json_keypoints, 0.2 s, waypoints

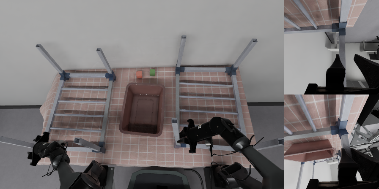R 144 -104 144, -7 59 -80, -98 9 15, 20. L 111 583 171, 16 85 -51, -98 18 0, 49. Camera 5 -2 941, 42 9 -90, 0 -100 -9
{"right": {"points": [152.5, -174.4, 240.7, 163.3, -105.2, 141.3, 124.2, -101.8, 147.4]}, "left": {"points": [92.7, 481.5, 232.1, 77.3, 589.5, 171.2, 145.4, 576.8, 170.9]}}

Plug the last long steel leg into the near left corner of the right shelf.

{"right": {"points": [139.1, -186.1, 229.7, 148.7, -109.3, 137.5, 128.7, -107.6, 139.0]}, "left": {"points": [92.8, 481.2, 231.9, 77.1, 589.3, 171.0, 146.1, 576.4, 170.8]}}
